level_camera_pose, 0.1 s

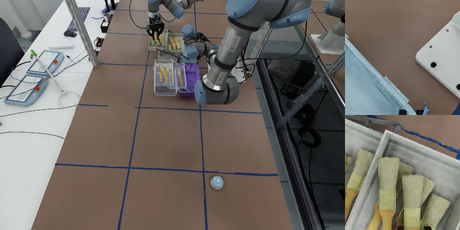R -111 880 1293, 0 100 0, -94 0 -34, 29. L 208 954 1166, 33 90 29, 67 0 -75, 16. Camera 1009, 2 83 56, 100 -2 0
R472720573500600500406500466029 L552738542533590529567500425016

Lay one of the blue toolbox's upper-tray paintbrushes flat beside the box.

R473721573500600500406500466000 L552738542533590529567500425000
